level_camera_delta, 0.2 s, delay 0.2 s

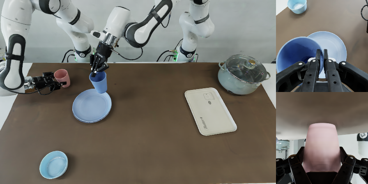R -444 823 691, 75 37 54, -58 0 81, 73. L -209 644 576, -45 71 -53, -70 9 71, 9. Camera 878, 2 81 59, 100 -3 0

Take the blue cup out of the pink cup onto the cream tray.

R500500500500500500460 L584511486500478500491
